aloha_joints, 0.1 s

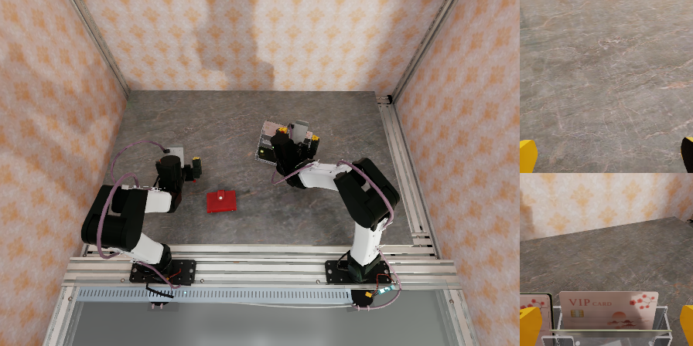R joints 38 107 57 23 54 22, 439 -133 135, 91 -32 -27, -32 -95 2, 93. L joints -4 87 22 37 -11 -5, 372 289 64, 88 9 -47, 8 -100 -3, 93. Camera -165 1 938, 49 0 -87, 1 -100 0
[-0.068, 1.515, 0.377, 0.651, -0.198, -0.087, 1.00, 0.658, 1.869, 0.990, 0.402, 0.940, 0.376, 1.00]

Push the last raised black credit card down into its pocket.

[-0.068, 1.515, 0.377, 0.651, -0.198, -0.087, 1.00, 0.657, 1.874, 0.988, 0.412, 0.938, 0.377, 1.00]
